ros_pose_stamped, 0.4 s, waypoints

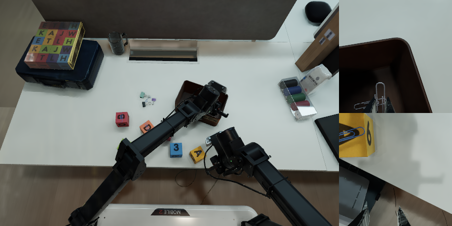R 231 -185 104, 16 9 -98, 47 -88 0, 27. L 481 -180 90, 52 -51 -69, -60 -79 13, 8. Camera 55 -1 895, 42 2 -91, 3 -100 0
right_pose: {position: {x: 0.2308, y: -0.1850, z: 0.1037}, orientation: {x: -0.966, y: -0.242, z: -0.089, w: 0.025}}
right_gripper: {position: 0.0269}
left_pose: {position: {x: 0.4809, y: -0.1800, z: 0.0904}, orientation: {x: 0.879, y: -0.268, z: 0.349, w: 0.182}}
left_gripper: {position: 0.0077}

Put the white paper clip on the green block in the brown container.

right_pose: {position: {x: 0.2308, y: -0.1849, z: 0.1037}, orientation: {x: -0.966, y: -0.242, z: -0.089, w: 0.025}}
right_gripper: {position: 0.0279}
left_pose: {position: {x: 0.4799, y: -0.1791, z: 0.0884}, orientation: {x: 0.881, y: -0.269, z: 0.345, w: 0.180}}
left_gripper: {position: 0.0000}
